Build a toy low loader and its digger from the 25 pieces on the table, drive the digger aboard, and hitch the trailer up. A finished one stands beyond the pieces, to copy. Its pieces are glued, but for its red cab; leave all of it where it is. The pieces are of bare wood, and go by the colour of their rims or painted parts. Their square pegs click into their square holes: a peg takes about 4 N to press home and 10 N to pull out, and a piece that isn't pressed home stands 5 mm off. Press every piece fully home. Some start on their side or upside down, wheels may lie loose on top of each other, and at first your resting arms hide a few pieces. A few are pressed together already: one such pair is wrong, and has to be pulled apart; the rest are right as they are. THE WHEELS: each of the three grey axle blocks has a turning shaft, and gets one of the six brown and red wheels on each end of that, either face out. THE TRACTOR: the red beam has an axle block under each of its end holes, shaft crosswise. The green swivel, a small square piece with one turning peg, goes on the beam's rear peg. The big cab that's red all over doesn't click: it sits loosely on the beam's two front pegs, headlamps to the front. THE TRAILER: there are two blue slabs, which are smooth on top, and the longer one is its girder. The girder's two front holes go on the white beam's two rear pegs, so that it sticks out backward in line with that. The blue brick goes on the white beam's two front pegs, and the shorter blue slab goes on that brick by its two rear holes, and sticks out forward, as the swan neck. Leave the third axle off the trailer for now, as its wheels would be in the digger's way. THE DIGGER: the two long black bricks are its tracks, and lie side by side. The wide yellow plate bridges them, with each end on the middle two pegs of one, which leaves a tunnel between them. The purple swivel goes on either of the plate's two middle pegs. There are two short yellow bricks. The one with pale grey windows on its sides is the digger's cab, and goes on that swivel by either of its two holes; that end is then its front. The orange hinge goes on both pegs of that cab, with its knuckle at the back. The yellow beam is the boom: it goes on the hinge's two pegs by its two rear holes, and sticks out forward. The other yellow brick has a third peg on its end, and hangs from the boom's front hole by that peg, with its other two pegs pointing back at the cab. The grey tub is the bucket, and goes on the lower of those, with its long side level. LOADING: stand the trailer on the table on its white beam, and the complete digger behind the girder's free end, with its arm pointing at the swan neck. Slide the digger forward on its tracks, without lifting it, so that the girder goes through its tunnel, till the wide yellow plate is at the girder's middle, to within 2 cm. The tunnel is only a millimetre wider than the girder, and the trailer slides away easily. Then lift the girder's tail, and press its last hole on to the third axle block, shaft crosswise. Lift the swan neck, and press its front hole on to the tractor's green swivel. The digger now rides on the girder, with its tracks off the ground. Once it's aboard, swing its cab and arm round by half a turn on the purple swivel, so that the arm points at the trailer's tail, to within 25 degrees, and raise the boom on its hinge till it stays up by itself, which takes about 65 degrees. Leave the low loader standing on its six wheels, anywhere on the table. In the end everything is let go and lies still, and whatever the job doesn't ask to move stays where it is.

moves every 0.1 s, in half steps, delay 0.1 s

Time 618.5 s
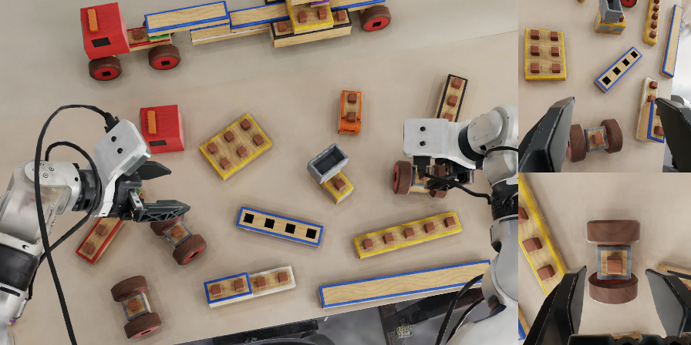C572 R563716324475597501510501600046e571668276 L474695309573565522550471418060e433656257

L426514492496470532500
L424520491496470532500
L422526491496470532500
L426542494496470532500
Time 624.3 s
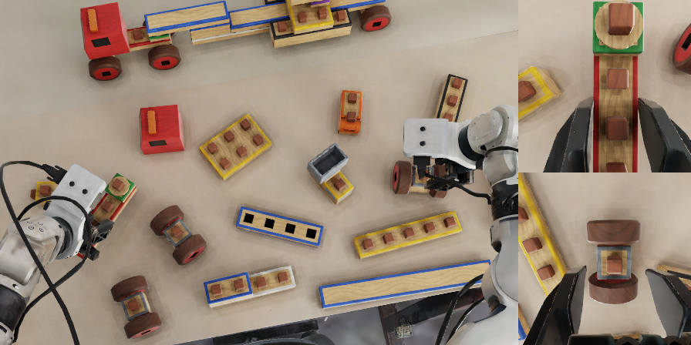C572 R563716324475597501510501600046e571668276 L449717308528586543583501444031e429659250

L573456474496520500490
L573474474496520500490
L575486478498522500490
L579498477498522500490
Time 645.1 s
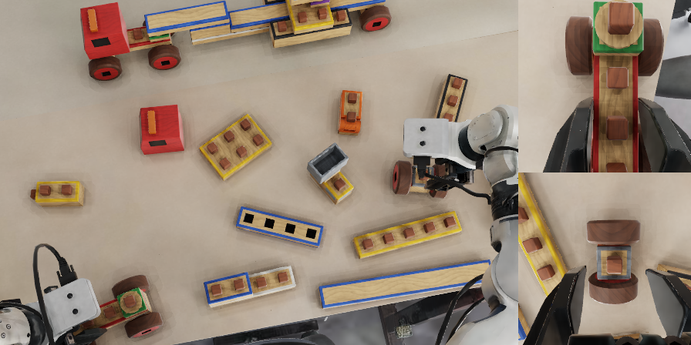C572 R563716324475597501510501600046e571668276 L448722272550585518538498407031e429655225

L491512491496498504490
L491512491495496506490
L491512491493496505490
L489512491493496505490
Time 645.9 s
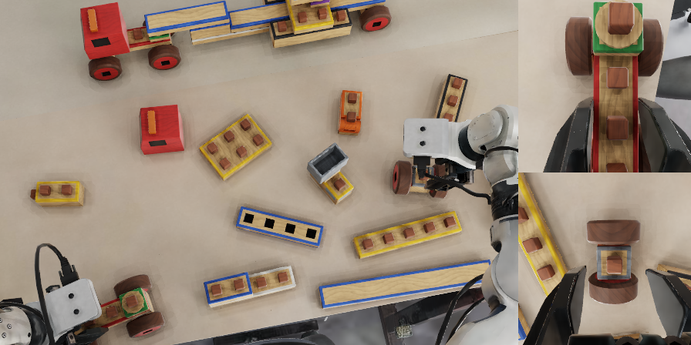C572 R563716324475597501510501600046e571668276 L448722272550584519537498407031e429655225

L489512491493496505490
L489512491493496505490
L489510491493496505490
L489510491493496505490
L494492495498498502490
L500474500500500500490
L502458500
L507450505
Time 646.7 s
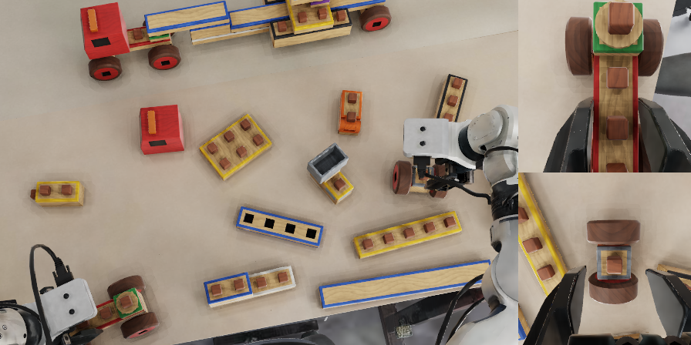C572 R563716324475597501510501600046e571668276 L447719272548585519538498408031e429655224

L506466503
L504482502
L504492500
L504494502
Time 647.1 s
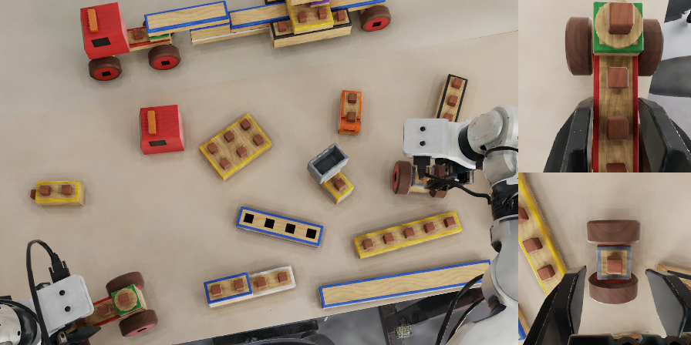C572 R563716324475597501510501600046e571668276 L447715272549585519538498408031e429655223

L504496502
L504496502
L504494502
L504494502
L504496502
L504496502
L504496502
L504496500
L504496500
L517496528500508498490
L530496556500514500490
L538496573502518500490
L532496576502514500490
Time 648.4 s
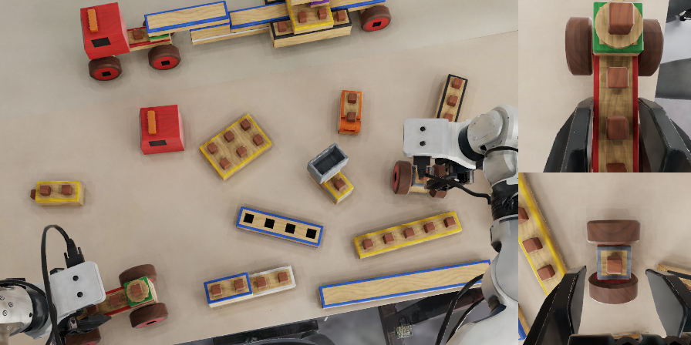C572 R563716324475597501510501600046e571668276 L452716279551585512529497404031e428655231

L530496574502514500490
L524494569504512498490
L516492556504508498490
L513494548506506499490
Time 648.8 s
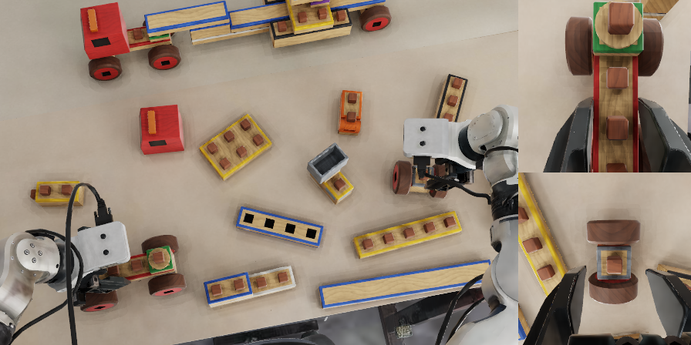C572 R563716324475597501510501600046e571668276 L457717290551585508521496402031e428657244

L514500538504506498490
L513500532504506498490
L507502523
L502502514
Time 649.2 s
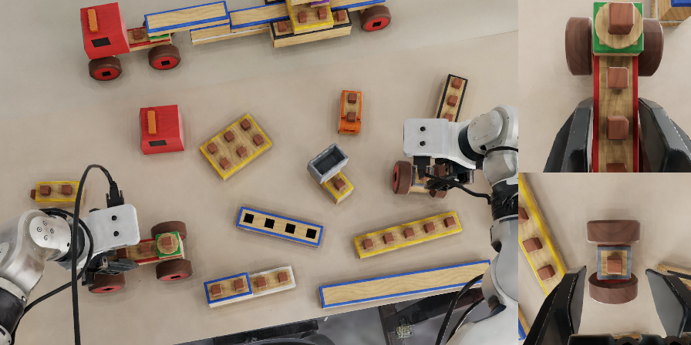C572 R563716324475597501510501600046e571668276 L459719294552585505517496402031e429658250

L503504510
L503504510
L503504510
L501504508
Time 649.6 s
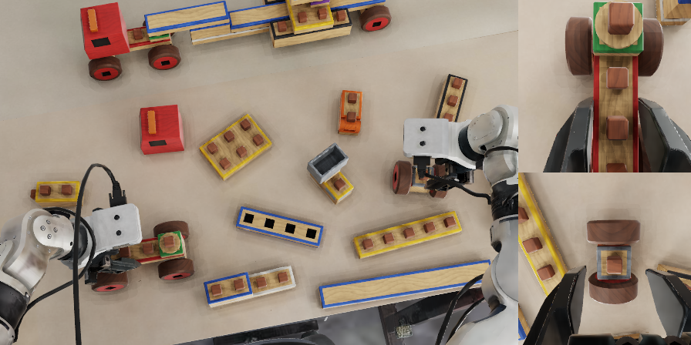C572 R563716324475597501510501600046e571668276 L459721294552585505517496401031e430659251

L499502508
L497504506
L495504506
L495504506
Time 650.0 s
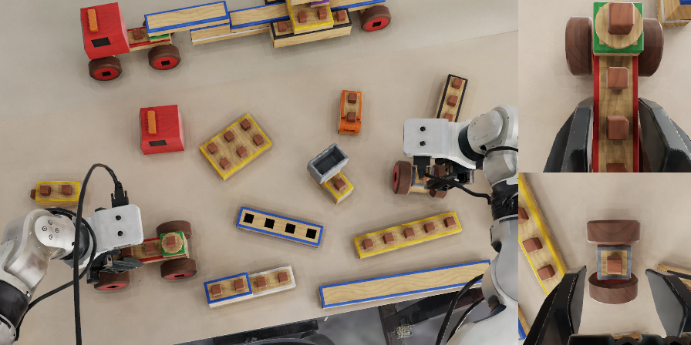C572 R563716324475597501510501600046e571668276 L460722295553584505515497401031e430660252

L495502506
L495502506
L495504506
L495502506
L495502506
L495504506
L495502506
L495502506
L495504506
L495502506
L495502506
L498502502
L500500500500500500490
L500500500500500500518
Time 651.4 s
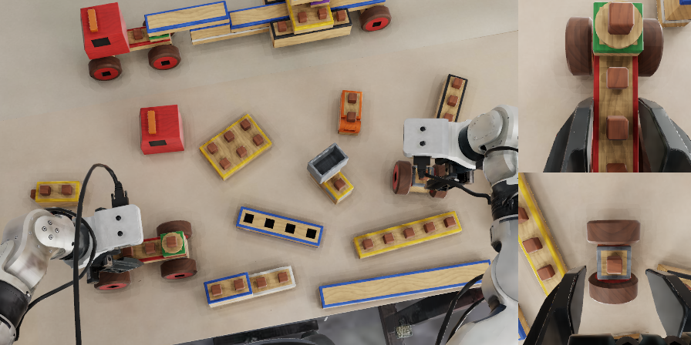C572 R563716324475597501510501600046e571668276 L460722295554584506515497401031e430660252

L498500502500500500518
L498500502500500500515
L500496504
L500496504
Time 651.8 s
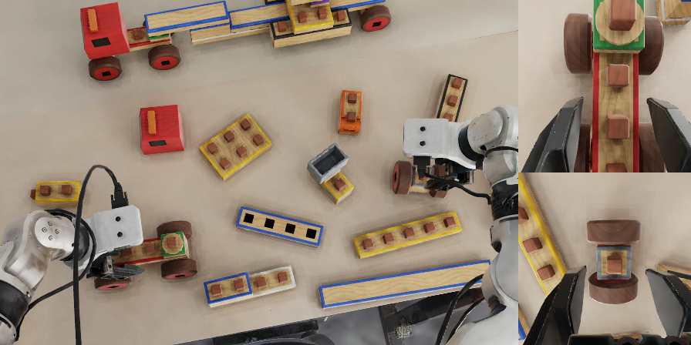C572 R563716324475597501510501600046e571668276 L460722294554584505515496401047e430660252

L500496504
L500496504
L498486502
L494478501
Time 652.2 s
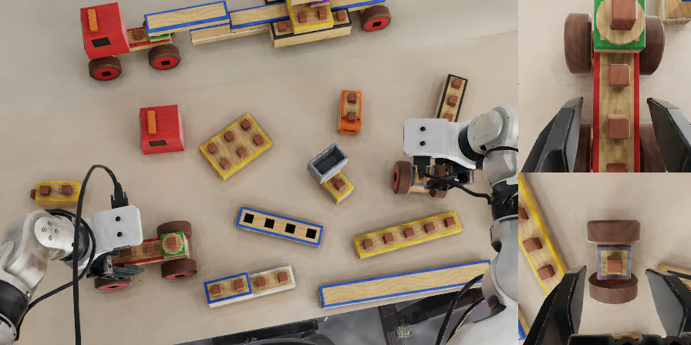C572 R563716324475597501510501600046e571668276 L460722295554584505516496401047e430659251

L488454503
L482436502
L488450503
L496474502
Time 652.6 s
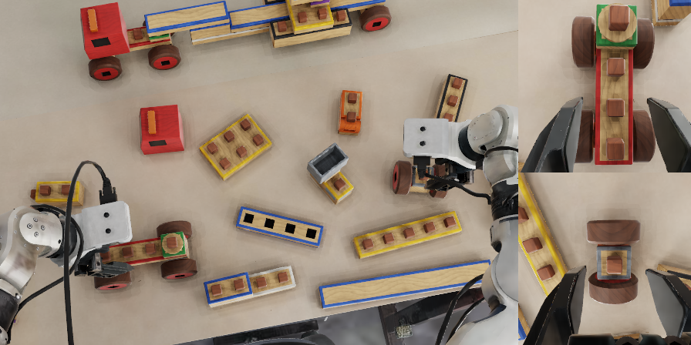C572 R563716324475597501510501600046e571668276 L457715294553584506515497401047e429658250

L502490504
L501490506
L501490506
L501490506
L501490506
L501490506
L502492504
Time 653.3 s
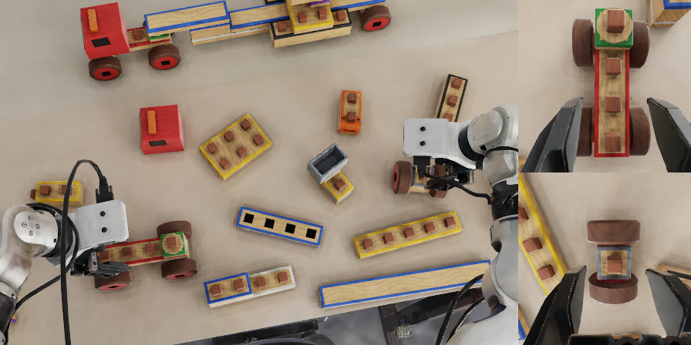C572 R563716324475597501510501600046e571668276 L457714294554584505515497401047e429657249

L500494502
hold
hold
hold
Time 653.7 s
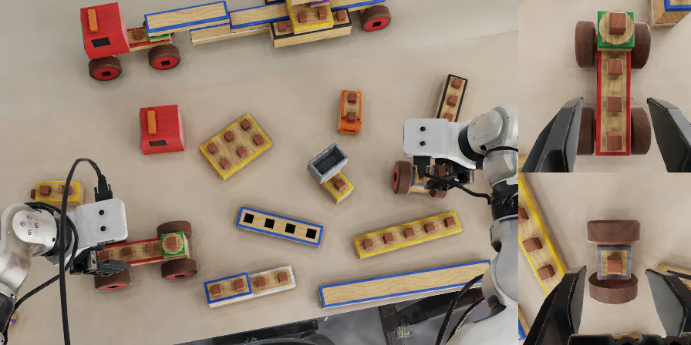C572 R563716324475597501510501600046e571668276 L457713295554584506516497401047e429657249

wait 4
L503492512507514509533
L505482525512526517533
L504480535517534524520
L500484534519534526500
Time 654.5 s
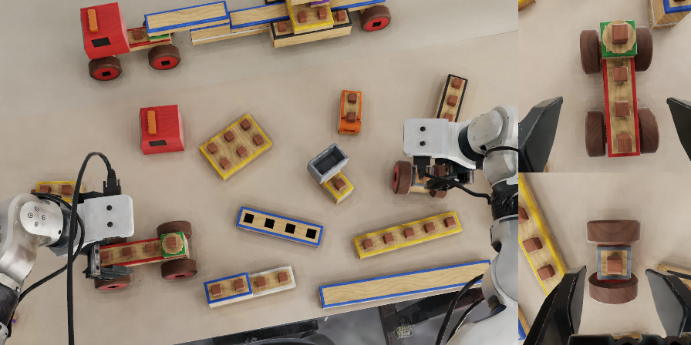C572 R563716324475597501510501600046e571668276 L458711298548587505503503400080e430656252

L498488534521534527500
L498490536521536527500
L500492538519536526500
L500492538519536526500
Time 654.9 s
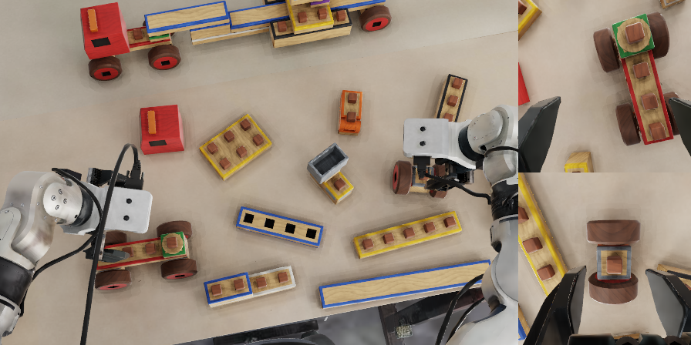C572 R563716324475597501510501600046e571668276 L459709304536593505480513403080e433655257

L500492538521534525500
L500494538521534525500
L500496538521536527500
L499496540523536527500
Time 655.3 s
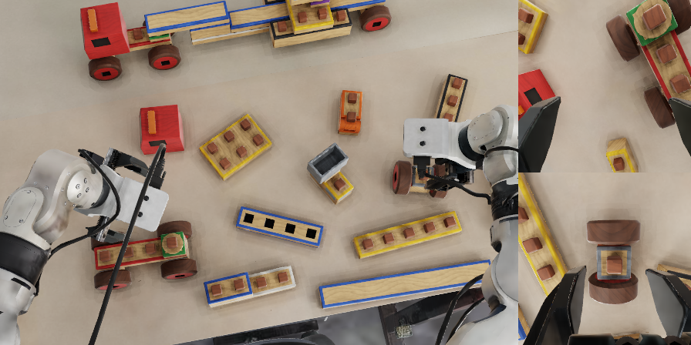C572 R563716324475597501510501600046e571668276 L460708310524597509457519412080e436655262

L499496540523536525500
L501496540521536525500
L501496540521536525500
L501498542521536527500
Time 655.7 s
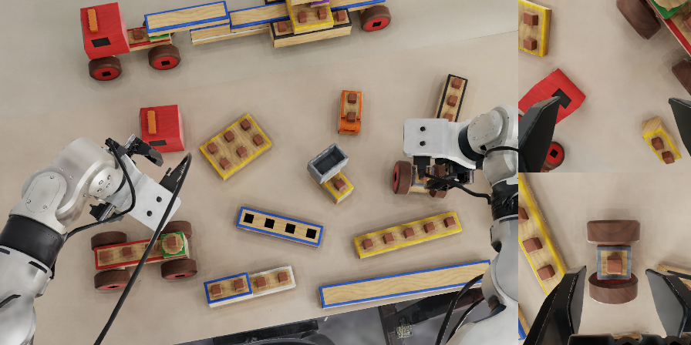C572 R563716324475597501510501600046e571668276 L461708316513598516436521426080e440655266

L499500542521536527500
L499500540521536527500
L497502540523534527500
L499504540521536527500
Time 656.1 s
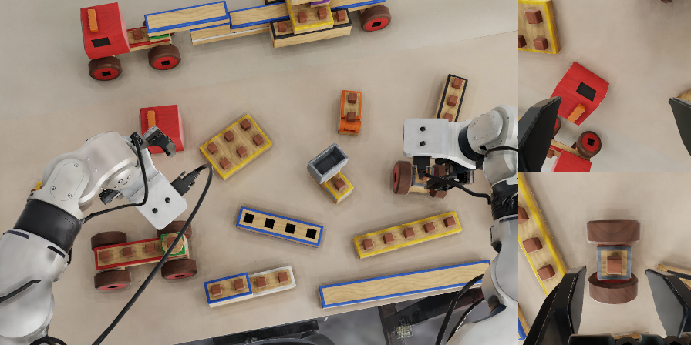C572 R563716324475597501510501600046e571668276 L462709323504596526418518445080e443655270

L499508540521536527500
L497510540521536527500
L496516538521534527500
L496520534517530526500
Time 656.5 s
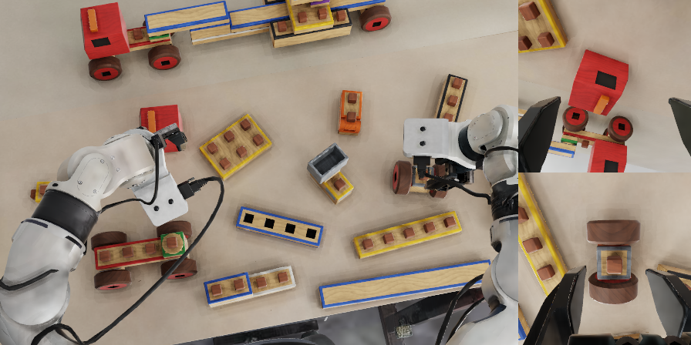C572 R563716324475597501510501600046e571668276 L464710330498593538406512467080e446656272

L493518525514522520500
L492516521510516515500
L492514517509514513500
L492514515507512513500
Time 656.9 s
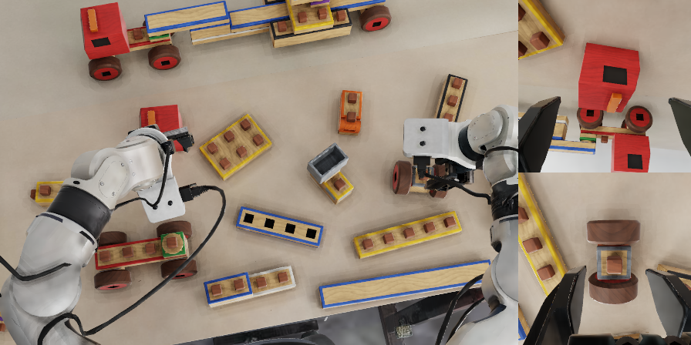C572 R563716324475597501510501600046e571668276 L465713334496590544402505479080e448657274

L492514513507510511500
L492514513507510511500
L492512513507510511500
L495510511507508511500
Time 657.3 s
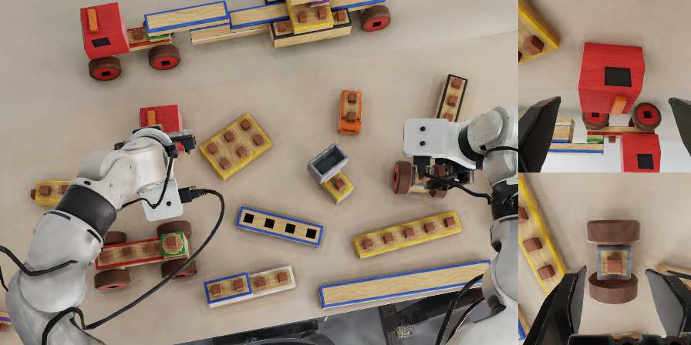C572 R563716324475597501510501600046e571668276 L465716335495588547401502486080e449658274

L493506509505504507500
L493502505
L496502502
L494502501
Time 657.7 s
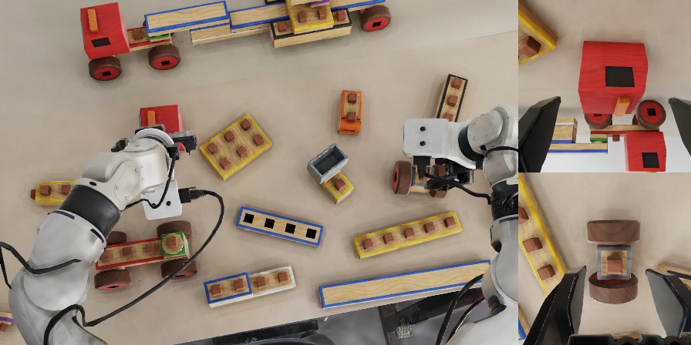C572 R563716324475597501510501600046e571668276 L465716336494587549401501487080e449659275

L492500501
L492500501
L494500501
L494500503
L494500503
L494500503
L492500501
L494500501
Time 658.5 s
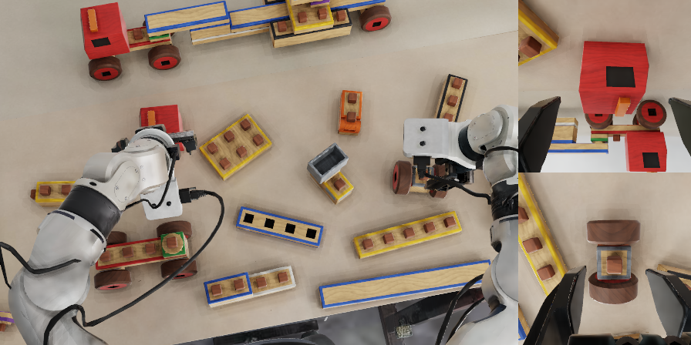C572 R563716324475597501510501600046e571668276 L464716336494587549401500487080e449659275

L496500502
L496500502
L496500502
L495520509500502502500
L496540518498504502500
L493550523
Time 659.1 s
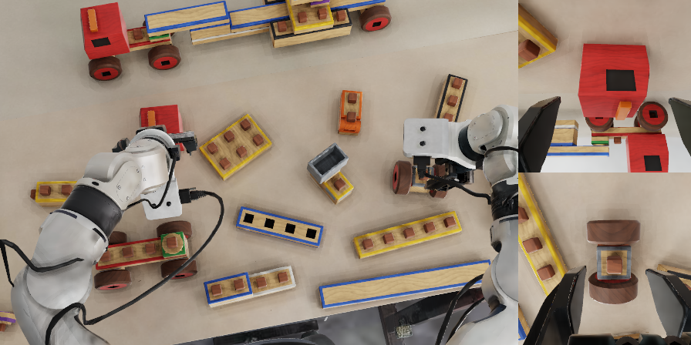C572 R563716324475597501510501600046e571668276 L465720337495587548401500489080e451661276

L487548523498502502500
L486542521
L484538516
L483524512
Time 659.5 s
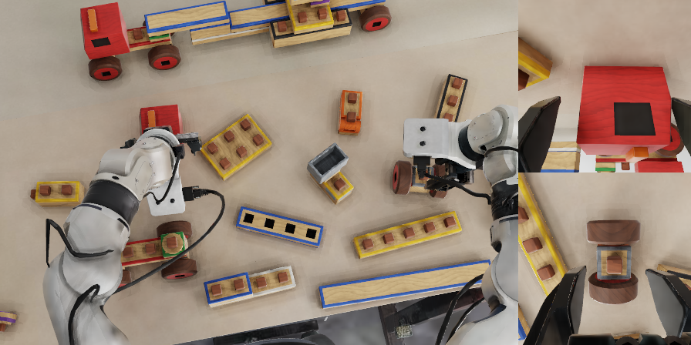C572 R563716324475597501510501600046e571668276 L466729340497588547400501491080e456667279

L485514508
L487504505502498504460
L490502503500498504460
L492502501500500504460
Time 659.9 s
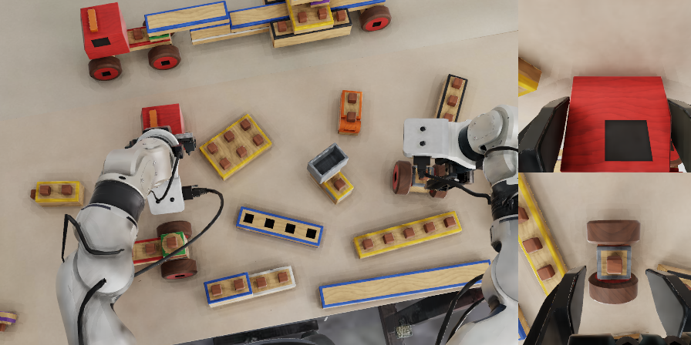C572 R563716324475597501510501600046e571668276 L465730341496588548400501490064e458669279

L492500501500500502460
L492500499500500502460
L492500499500500502460
L492492499
